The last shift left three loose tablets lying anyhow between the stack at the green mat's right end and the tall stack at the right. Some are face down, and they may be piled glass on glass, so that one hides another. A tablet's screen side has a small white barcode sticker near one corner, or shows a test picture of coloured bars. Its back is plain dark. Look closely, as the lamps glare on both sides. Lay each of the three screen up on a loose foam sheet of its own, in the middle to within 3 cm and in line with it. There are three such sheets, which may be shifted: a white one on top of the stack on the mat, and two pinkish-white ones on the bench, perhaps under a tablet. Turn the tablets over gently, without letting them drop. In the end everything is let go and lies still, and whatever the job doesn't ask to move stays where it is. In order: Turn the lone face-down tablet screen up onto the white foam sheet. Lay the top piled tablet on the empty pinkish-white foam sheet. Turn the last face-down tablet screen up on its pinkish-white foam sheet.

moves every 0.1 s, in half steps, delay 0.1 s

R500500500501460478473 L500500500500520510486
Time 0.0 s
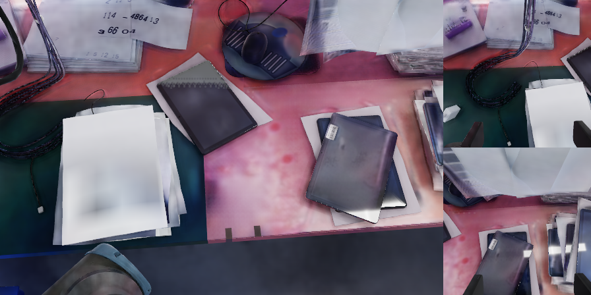C563 R591599344499588547600499504088 L407599338498588547600499506088

R500500500500420458473 L500500500499540522486
R500500500501390442474 L500500500499556530486
R500500500501392442489 L500500500499554530500
R500498500501390442500 L500500500499554528500
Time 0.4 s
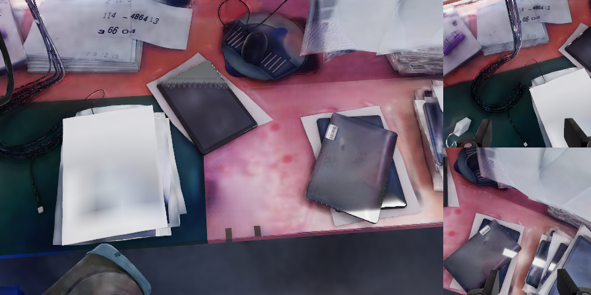C563 R591599344499588547584475549061 L407599338498588547598512482074

R500500498501390440500 L500500500499554528500
R500500500501390442500 L500500500499556528500
R500500500501392442500 L500500500499556530500
R500500500501390442500 L500500500499554530500
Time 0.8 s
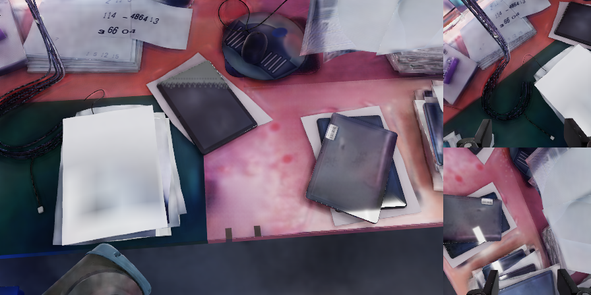C563 R591599344499588547520454586061 L407599338498589546582528450074

R500500500501390440500 L500500500499554530500
R500500500501390442500 L500500500499554528500
R500500500501392442500 L500500500499556528500
R502500500501392442500 L500500500501554528500
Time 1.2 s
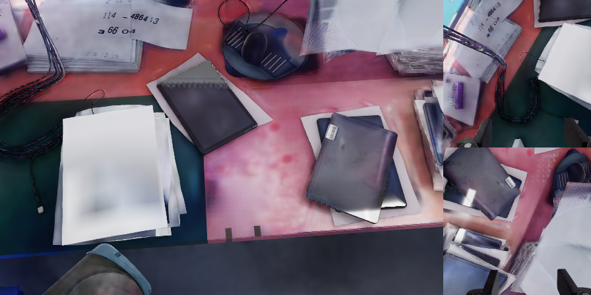C563 R591599344500588547445461574061 L407599339498589546554540426074

R500500500501390442500 L500500500499554530500
R500498500501390442500 L500500500499554530500
R500500500501390442500 L500500500499556530500
R500500500501390442500 L498498500501556528500
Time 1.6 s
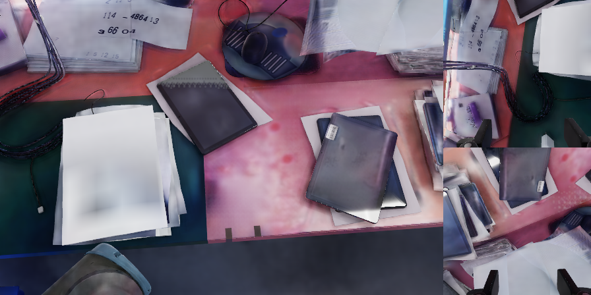C563 R591599344500588547402490518061 L407599338498589546518546413074

R500500500501390442500 L498498500499556528500
R500500500502430464500 L500500500499534518500
R500500500501470484500 L500500500500514508500
hold
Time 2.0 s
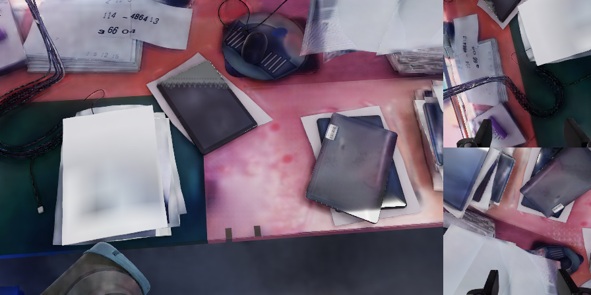C563 R591599344500588547409520462061 L407599338498588547486546412074

hold
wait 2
L502504504500502500500
L505518520498508502500
L512540547498516502500
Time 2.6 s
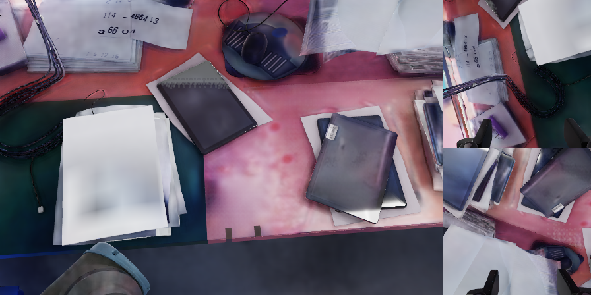C563 R591599344500588547409520462061 L407600339498588547485546412074

L523566571496524504500
L540588588496532504500
L565610599494538506500
L593630605494542506500
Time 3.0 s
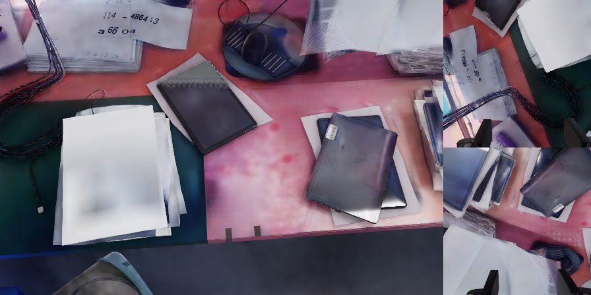C563 R591599344500588547409520462061 L412612352503589545471544415074

L623648600494546508500
L650662585496548508500
L675670563496550508500
L688674535498550508500
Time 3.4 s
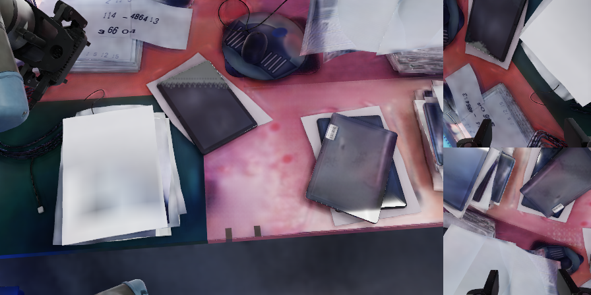C563 R591599344500588547409520462061 L435638369511591540446539426074

L694670506498548510500
L687660477498546510500
L674646456498542508500
L651626443500536506500
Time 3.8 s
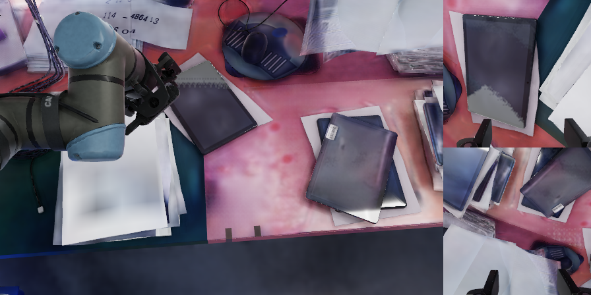C563 R591599344500588547409520462061 L469668369517592534424534445074

L621604440500530506500
L589576446500522506500
L554546465500514504500
L523520485500506502500
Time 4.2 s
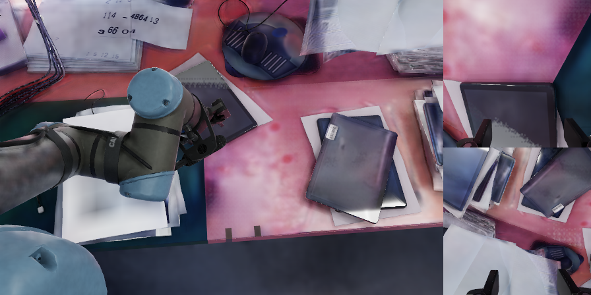C563 R591599344500588547409520462061 L490686360520593531414532459074

L506506496
hold
hold
hold
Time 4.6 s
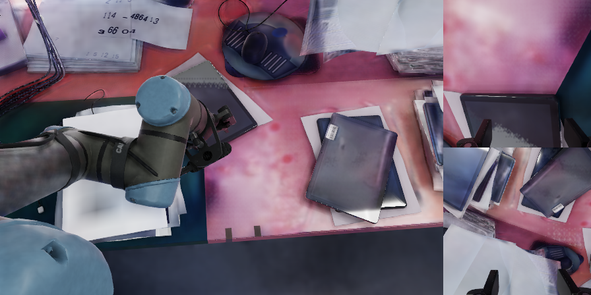C563 R591599344500588547409520462061 L492687358520593530413531461074

R492506506498500502500
R471520525494496504500
R437544553490490508500
R404570577483486511500
R377598592477482515500
R357624597473480517500
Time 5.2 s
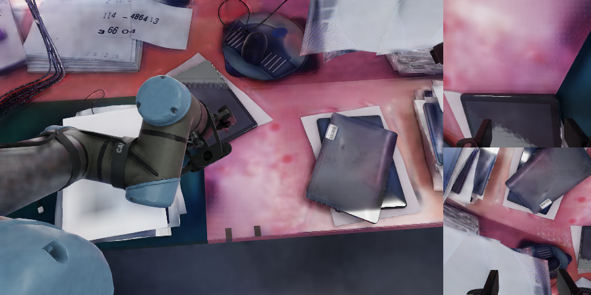C563 R579608353493591540411512456061 L492687358520593530413531461074

R343646596471478519500
R336666586469480519500
R336684570465480520500
R341692550465480520500
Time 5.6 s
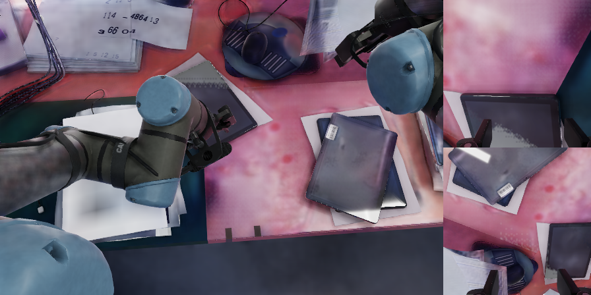C563 R551634370478595521417493444061 L492687358520593530413531461074

R354692531467482520500
R369682512469484517500
R392668497471488515500
R414644488475490513500
